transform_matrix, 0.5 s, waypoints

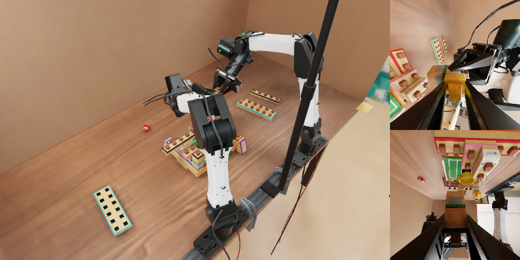R 357 -83 219, 0 75 -66, -100 -1 -2, 31. L 357 -50 228, -2 -96 -29, -3 -29 96, 31. Camera -251 601 912, 52 -48 -70, -68 -73 0
right matrix: 0.026 -1.000 0.003 0.357 -0.659 -0.015 0.752 -0.083 -0.752 -0.022 -0.659 0.219; gripper: 0.031
left matrix: 0.999 -0.030 -0.016 0.357 -0.024 -0.286 -0.958 -0.050 0.024 0.958 -0.287 0.228; gripper: 0.031

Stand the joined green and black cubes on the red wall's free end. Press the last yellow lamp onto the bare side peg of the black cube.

right matrix: 0.015 -1.000 0.008 0.358 -0.658 -0.004 0.753 -0.086 -0.753 -0.016 -0.658 0.218; gripper: 0.019
left matrix: 0.999 -0.034 -0.012 0.356 -0.021 -0.291 -0.956 -0.050 0.029 0.956 -0.292 0.229; gripper: 0.049
